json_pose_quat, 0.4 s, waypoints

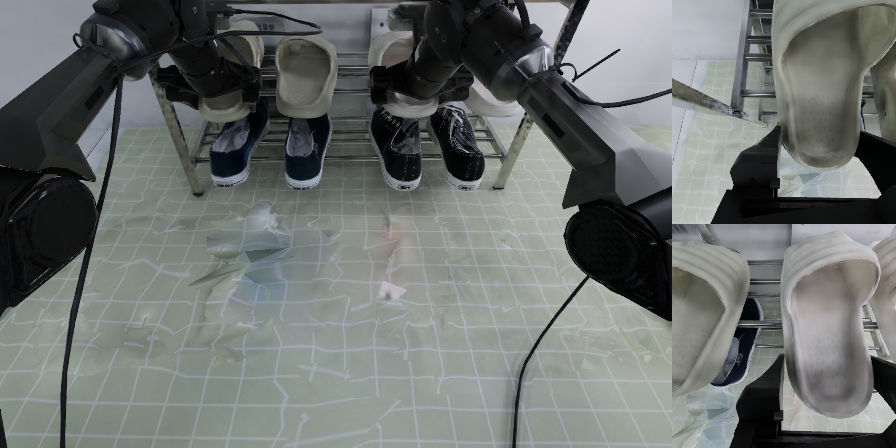R 555 -96 228, 65 2 -76, 5 -100 1, 90. L 556 203 224, 59 2 -81, 1 -100 -2, 85. Camera 9 26 518, 68 0 -73, 0 -100 0
{"right": {"position": [0.555, -0.096, 0.228], "rotation": [0.004, -0.938, -0.023, -0.345], "gripper": 0.090}, "left": {"position": [0.556, 0.203, 0.224], "rotation": [0.009, -0.951, -0.002, -0.308], "gripper": 0.085}}

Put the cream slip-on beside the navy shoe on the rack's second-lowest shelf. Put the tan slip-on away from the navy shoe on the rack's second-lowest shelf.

{"right": {"position": [0.559, -0.096, 0.225], "rotation": [0.006, -0.936, -0.024, -0.352], "gripper": 0.050}, "left": {"position": [0.556, 0.206, 0.220], "rotation": [0.005, -0.954, -0.008, -0.301], "gripper": 0.045}}
